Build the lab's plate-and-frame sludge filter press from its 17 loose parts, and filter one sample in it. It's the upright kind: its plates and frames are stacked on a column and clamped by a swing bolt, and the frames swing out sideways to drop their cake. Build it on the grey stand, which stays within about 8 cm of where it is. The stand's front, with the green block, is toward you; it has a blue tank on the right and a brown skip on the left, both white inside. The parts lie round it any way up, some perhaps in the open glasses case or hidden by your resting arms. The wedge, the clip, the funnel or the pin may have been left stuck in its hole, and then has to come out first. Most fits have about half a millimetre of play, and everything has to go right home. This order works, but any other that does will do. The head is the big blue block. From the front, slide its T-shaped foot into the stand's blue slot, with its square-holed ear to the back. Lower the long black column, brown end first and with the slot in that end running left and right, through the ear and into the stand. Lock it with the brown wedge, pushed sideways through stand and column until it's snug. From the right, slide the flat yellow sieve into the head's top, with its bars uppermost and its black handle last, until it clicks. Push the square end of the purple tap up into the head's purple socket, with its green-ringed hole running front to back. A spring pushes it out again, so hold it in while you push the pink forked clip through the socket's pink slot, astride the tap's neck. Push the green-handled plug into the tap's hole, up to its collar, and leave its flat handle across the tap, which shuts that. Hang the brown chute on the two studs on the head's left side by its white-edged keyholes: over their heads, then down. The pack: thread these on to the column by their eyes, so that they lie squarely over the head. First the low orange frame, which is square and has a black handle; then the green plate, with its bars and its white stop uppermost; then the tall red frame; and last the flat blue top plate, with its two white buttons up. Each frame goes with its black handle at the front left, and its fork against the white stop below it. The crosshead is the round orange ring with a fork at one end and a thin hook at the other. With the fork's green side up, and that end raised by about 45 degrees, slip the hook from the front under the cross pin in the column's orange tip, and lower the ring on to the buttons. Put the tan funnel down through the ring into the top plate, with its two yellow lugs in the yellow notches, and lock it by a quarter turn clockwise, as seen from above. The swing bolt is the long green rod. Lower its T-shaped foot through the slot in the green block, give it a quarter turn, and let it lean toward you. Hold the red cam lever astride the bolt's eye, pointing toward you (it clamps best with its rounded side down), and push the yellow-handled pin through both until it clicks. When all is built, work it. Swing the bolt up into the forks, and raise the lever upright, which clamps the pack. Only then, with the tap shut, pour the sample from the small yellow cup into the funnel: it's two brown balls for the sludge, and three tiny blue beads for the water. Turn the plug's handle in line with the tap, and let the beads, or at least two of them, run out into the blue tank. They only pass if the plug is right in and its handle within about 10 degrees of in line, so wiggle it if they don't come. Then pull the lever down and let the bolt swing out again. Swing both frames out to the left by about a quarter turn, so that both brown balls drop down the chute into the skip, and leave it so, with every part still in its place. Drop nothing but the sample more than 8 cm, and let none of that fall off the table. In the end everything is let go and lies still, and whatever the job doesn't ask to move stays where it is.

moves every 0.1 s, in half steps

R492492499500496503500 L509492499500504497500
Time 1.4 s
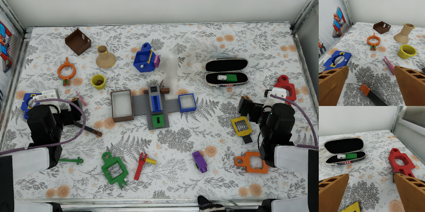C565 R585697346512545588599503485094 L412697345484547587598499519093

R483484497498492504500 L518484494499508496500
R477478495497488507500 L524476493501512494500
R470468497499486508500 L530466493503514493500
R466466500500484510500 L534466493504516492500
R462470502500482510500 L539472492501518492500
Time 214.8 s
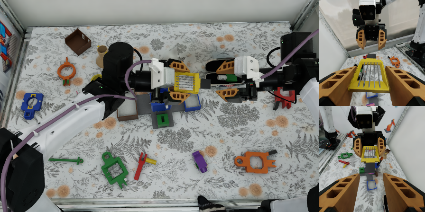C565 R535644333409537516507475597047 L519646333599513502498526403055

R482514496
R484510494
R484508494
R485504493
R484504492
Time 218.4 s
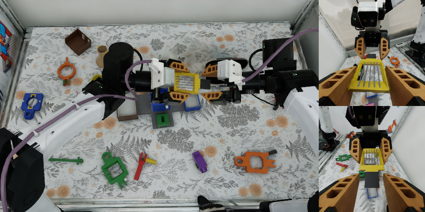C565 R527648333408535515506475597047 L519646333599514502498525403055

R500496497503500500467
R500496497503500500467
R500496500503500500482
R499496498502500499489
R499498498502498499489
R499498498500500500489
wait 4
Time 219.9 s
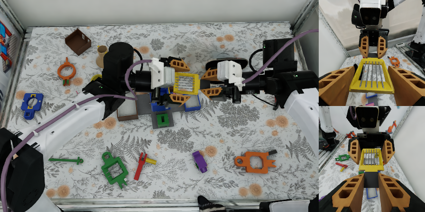C565 R526647332408535516506473596026 L519646333599514502499525403067

R502504503
R502504503
R502504503 L500504497
R502504503 L496506498
R502502503 L493506497
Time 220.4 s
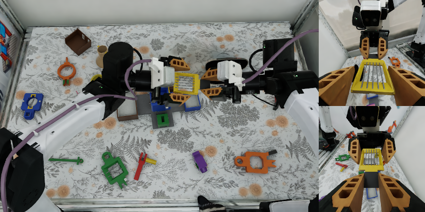C565 R526647332408535516506473596026 L519646333599513502499526403067

R502504503 L485504496
L478504493
L465502493
L459498490
L457492489
L461482484
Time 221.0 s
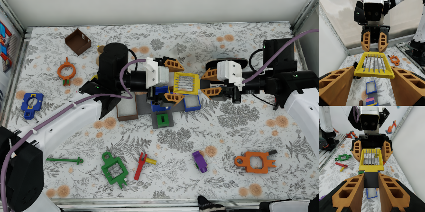C565 R526647333408535516506473596026 L515649335599514503500523403067

L463476480
L465474478
L465474478504504499500
L465476478
L469478478
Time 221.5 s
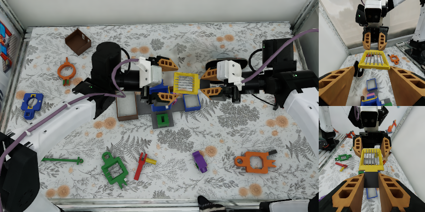C565 R526648333408536516506473596026 L511648335599513504500524403067

L475478479
L483480476503506500500
L487482472500508500500
L487482472500508500500
R499496498 L487480472500508500500
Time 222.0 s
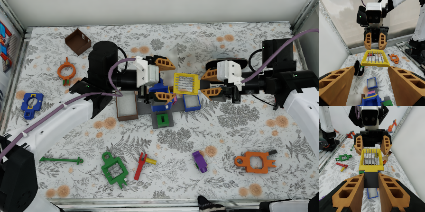C565 R526648332408535515506474596026 L509647335599514504500524403067

L488482477502506499500
L494488482
L496496491
L499508498
L500512503
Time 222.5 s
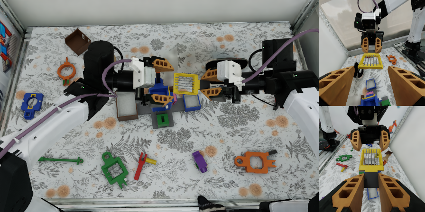C565 R526648332408535515506474597026 L508644332599513501498525403067

L501508504
L501506504
L501504504
L501504504
L501504504
L502504503
L502504503
L502504503
R503520510498496497490 L501506502492494503495
R505544521494494495490 L501510502487490507495
R505562528490492493490 L500512500481486508500
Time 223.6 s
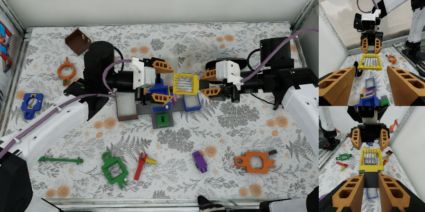C565 R526651334408537513503475597026 L508645332599514502499523403063

R509574530487492492490 L500512500477482509500
R512576531486490490490 L498510497474478511500
R516578533486490490490 L498504494474476511500
R516584533485490489490 L500500490475476510500
R514568520487492492490 L501498492481480508500
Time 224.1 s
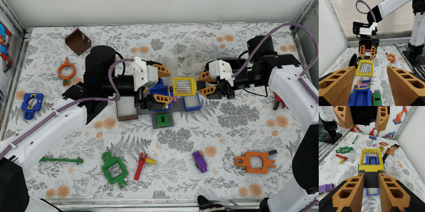C565 R527666341409542503496483599026 L507649332597522510509508401063

R513562515487492492490 L501502494481480508500
R512558516487492492490 L501504494481480508500
R513564522484492492490 L501504492480480510500
R515574521481492491490 L500502490481480508500
R516572516481494491490 L500502490481478508500
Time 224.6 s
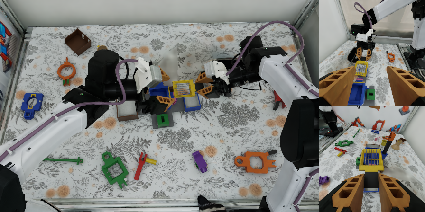C565 R528676346411546497490488599026 L507652332594529516517498402063

R513564511481494491490 L499504491481476508500
R511556509483494493490 L500504493481476508500
R510554510483494493490 L498504494481476508500
R500542500484496494490 L497510492478470511500
R490530490485498496490 L496518491473464514500
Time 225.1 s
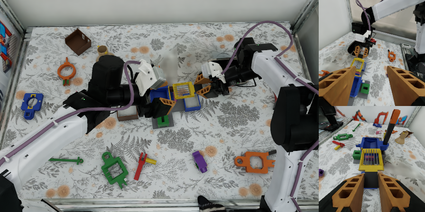C565 R529686351414550491485493599026 L507656331590538523530487405063

R490516485486500498490 L495522489473458517500
R493514487487500499490 L493526493471454518500
R493514487487500499490 L489530495472450520500
R493514487487500499490 L488532497474446519500
R493512487487500499490 L486532498478444521500
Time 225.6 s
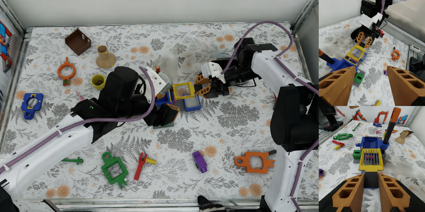C565 R529687351414550491485493599026 L507664328577554533553476418063

R493512487487500499490 L484530499481442518500
R495512489487500499490 L481530501485440520500
R497512490489500498490 L481530504488440518500
R499510491490500500490 L481534504494438519500
R501504494 L482538506497436520500
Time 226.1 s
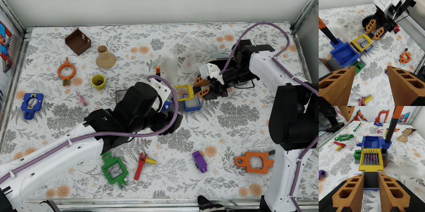C565 R528688349414550488485498599026 L506672324555569547579477443063

L483548507501434519500
L481556508503434522500
L481556511511434519500
L478552511517434520500
L478548511524434517500
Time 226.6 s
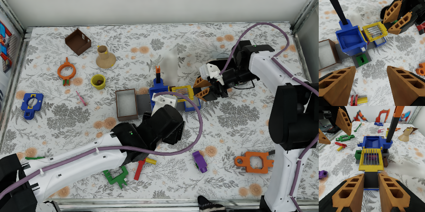C565 R528689349414550487485500599026 L505685322527575561595490471063

L478546511530436515500
L478546511538440512500
L480540510543444509500
L482522513540456504500
L485514513540462501500
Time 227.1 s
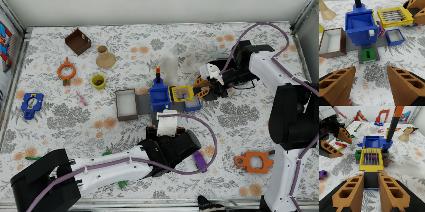C565 R528689349414550487485500599026 L503697320501567574600503496063

L488508514539468499500
L493512510536472499500
L493510507530478501500
L492506506529482499500
L495502506526484499500
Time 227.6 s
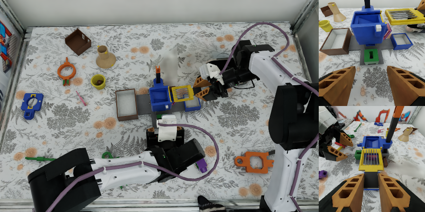C565 R528689349414550488485499599026 L502700321493558581600503507063

L495506503527486500500
L497510502526488501500
L496510501526488501500
L496504501523488501500
L496498501520490500500
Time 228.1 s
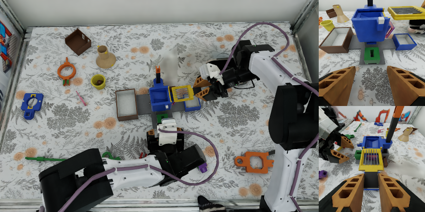C565 R528689349414550488485499599026 L502703321489552585599503511063

L496494501517492500500
L497492502516492501500
L496494501514494502500
L496494501514494502500
L496494501511496502500
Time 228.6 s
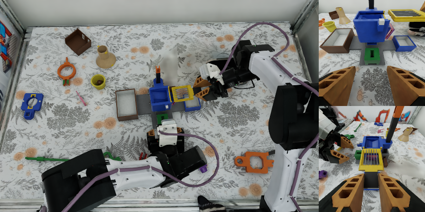C565 R528689349414550488485499599026 L502703321488549586599502513063

L496494501508496501500
L494496502506496501500
L497498502
hold
hold
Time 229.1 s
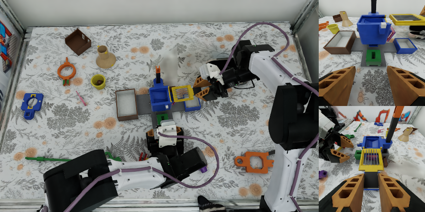C565 R528689349414550488485499599026 L501702322486546588599502515063

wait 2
L502502503
L501504509
L502508513
L500508517
L500508517
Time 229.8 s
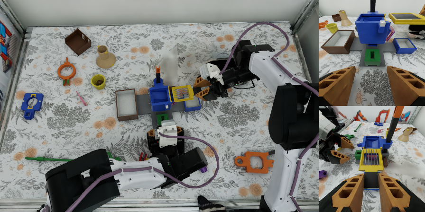C565 R528689349414550488485499599026 L502703322487545588599501515063

L500508520498504501500
L499510523
L496514525
L497516524494504502500
L498518521494504502500
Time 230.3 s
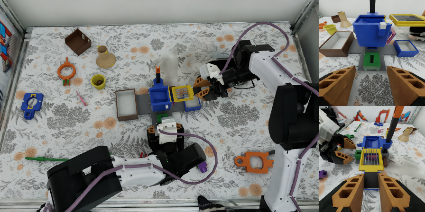C565 R528689349414550488485499599026 L501704325487544589599500515063

L500516517494504502500
L502518516493506500500
L500518517493506500500
L500518520493504500500
L499516516493504500500
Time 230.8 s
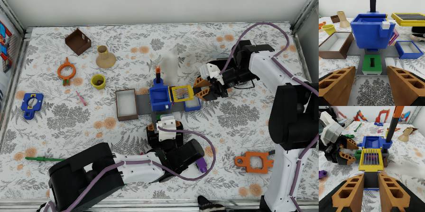C565 R528689349414550488485499599026 L501705328486543589599501515063

L503516510493506500500
L505510507494506499500
L505510507493506500500
L503510505493504500500
L502512503493504500500
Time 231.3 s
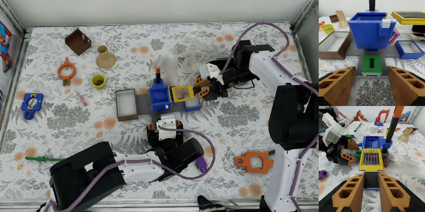C565 R528689349414550488485499599026 L501706329487544589599501514063

L501510504493504500500
L501506502
hold
hold
hold
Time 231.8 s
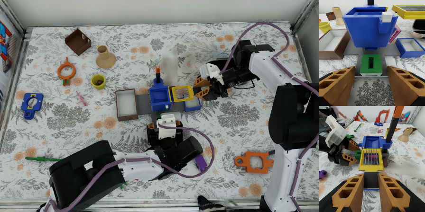C565 R528688349414550488485499599026 L501707329488547588599501513063

hold
L500498500502500499462
L500498500502500499463
L500498500502500499481
L497498500501500502488
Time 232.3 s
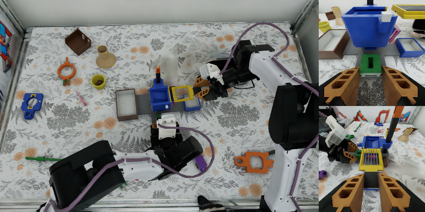C565 R528688349414550488485499599026 L501707329489547588599501512038

L497498500501498502488
L497498500501500502488
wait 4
R497502500500502500490
R496502501 L498500497498498501490
R493504500500504497490
R491504501
R492504499
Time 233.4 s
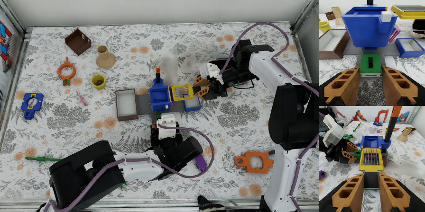C565 R528689350414550489486499599026 L501707329489546588599501512038

R494502495
R494502492
R494502492
R496502491
R495498493
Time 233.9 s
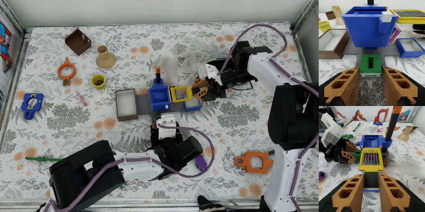C565 R527690349414550488487500599026 L501707329489547588599500513038

R499492498
R501488502
R501488502
R503490500
hold
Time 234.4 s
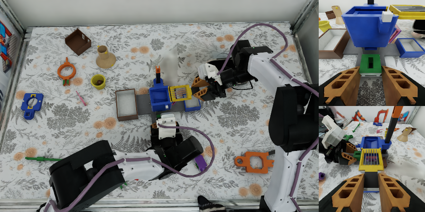C565 R526689349414550489487499599026 L501707329488547587599500513038

R502504499
R502506499
R502506499
R502506499
R502504499
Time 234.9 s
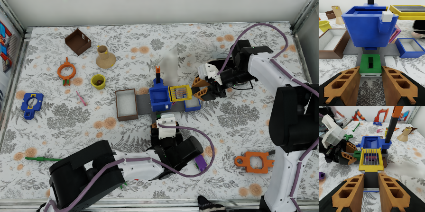C565 R527689349414551489487499599026 L501707329488547587599500513038

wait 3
R499502498
R496502498
R493502497
R493502497497500500490
R493500500
R494500502
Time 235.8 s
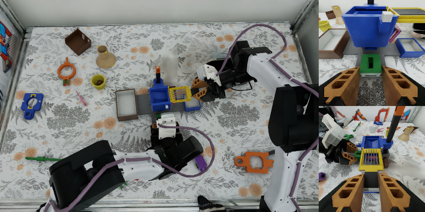C565 R526689348415551489487500599026 L501707329488547587599500513038

R497502502
R497502502
R497504502
R497504502
R497506502
R497506502
R494506502
R491504501
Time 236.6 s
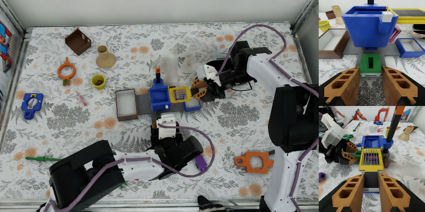C565 R526690348415551489487500599026 L501707329488547587599500513038

R488500501
R486498500
R486498500
R486496500
R486496500
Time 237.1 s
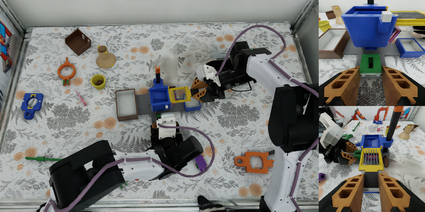C565 R526690349415551489488502599026 L501707329488547587599500513038

R486494500
R486494500
R486494500
R486494500
R487494499
R490496500
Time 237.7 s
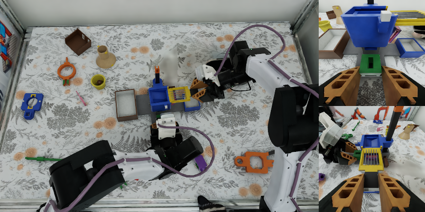C565 R526690349415552489488501599026 L501707329488547587599500514038

R491496501
R493496500
R493496500
R493496500
R494496499
R494496499
R494496499
R494496499
R494496499
R494496499
R494496499
R503500500
R510502500500500500490
R510502500
R513500501
R516498501
R518496502
R520496503
R523494505501498502490
R526492506
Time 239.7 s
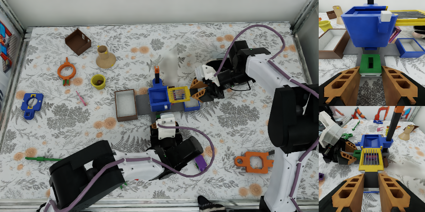C565 R525690349415552489487499599026 L501707329487547587599500514038

R528490505
R532494504
R531498502493500500490
R531500502493502500490
R528504502493502500490
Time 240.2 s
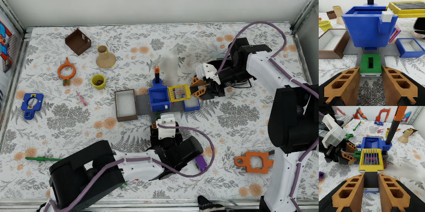C565 R525688349415552489484496599026 L501707329488547587599500514038

R530508501490504500490
R530508501490504500490
R530508501490504500490
R526510501490504500490
R523512501490504500490
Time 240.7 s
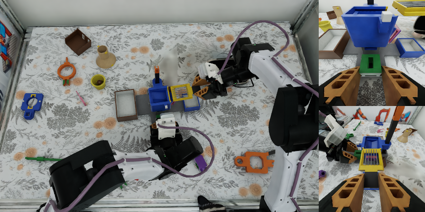C565 R528687350415552489485497599026 L501707329488547587599500514038

R512510496492502499490
R502506496
hold
hold
hold
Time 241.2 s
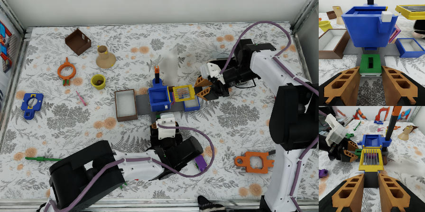C565 R529688349415552488486500599026 L501707329488547587599500514038

hold
R492502499
R489502498
R487502499
R483502500
R482502498
R482502498
R484502502
R486502500
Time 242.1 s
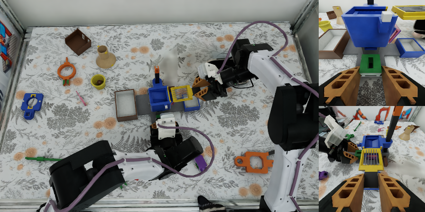C565 R527688349416552487486501599026 L501707329488547587599500514038

R488502501
R490502500
R492502499
R492502499
R493502497
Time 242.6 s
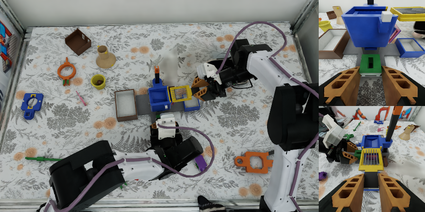C565 R526689349416552487486502599026 L501707329488547587599500514038

R494498499
R497492502
R498488504
R500488503
R500488500
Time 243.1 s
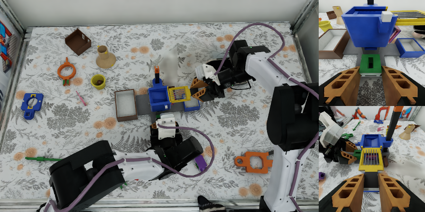C565 R526690349416552488486501599026 L501707329488547587599500514038

R500488497
R500492497
R500496500
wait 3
R498502501498500501490
R497502500
R496502501500498503490
R494502502
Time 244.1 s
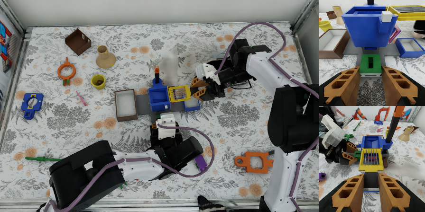C565 R525688349415552488486500599026 L501707329488547587599500514038

R496504501
R497504502
R497506502
R497506502
R497508502
R497508502
R496510501498498504490
R496510501
R493510500
R490508500
R487508499
R484506499
R486506500
R486506500
R486506500
R486506500
R486506500
R486506500
R488506501
R488506501
R488506501
R488506501
R488506501
R489506498
R489506498
R489506498
R487506499
R490506500
R492506499
R493504500500500503490
R494504499
R497504500500502503490
R497504500
R497504500
R498502501
R510502503
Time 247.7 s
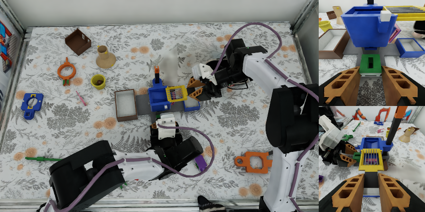C565 R523689349415552488485499599026 L501707329488547587599500514038

R512502503
R512502503
R512502503
R514504502
R514506502
R514506502
R513508501
R513508501
R510508500
R509506499
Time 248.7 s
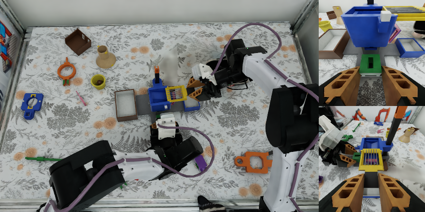C565 R523689349415551488486499599026 L501707329488547587599500514038

R505504497
R502504496
R503502498
R505502497
R506502498
